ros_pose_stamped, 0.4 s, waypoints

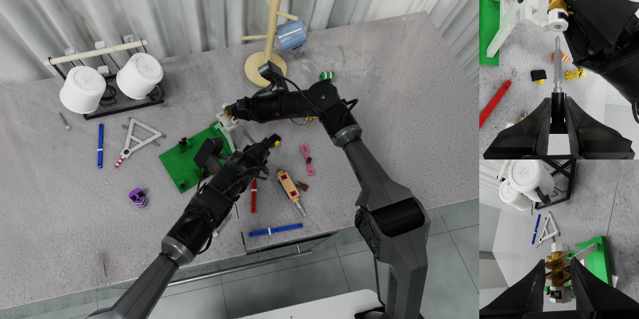R 531 -62 136, 35 81 -47, 24 -56 -79, 27. L 419 -96 133, 63 -54 -56, 22 -56 80, 13. Camera 141 -2 759, 39 -7 -92, -20 -98 -1
right_pose: {position: {x: 0.5305, y: -0.0617, z: 0.1365}, orientation: {x: -0.857, y: -0.020, z: -0.215, w: 0.469}}
right_gripper: {position: 0.0269}
left_pose: {position: {x: 0.4192, y: -0.0958, z: 0.1330}, orientation: {x: 0.846, y: 0.252, z: 0.256, w: 0.395}}
left_gripper: {position: 0.0127}

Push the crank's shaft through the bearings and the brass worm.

right_pose: {position: {x: 0.5314, y: -0.0612, z: 0.1324}, orientation: {x: -0.856, y: -0.018, z: -0.215, w: 0.470}}
right_gripper: {position: 0.0000}
left_pose: {position: {x: 0.4188, y: -0.0959, z: 0.1325}, orientation: {x: 0.849, y: 0.248, z: 0.255, w: 0.390}}
left_gripper: {position: 0.0000}
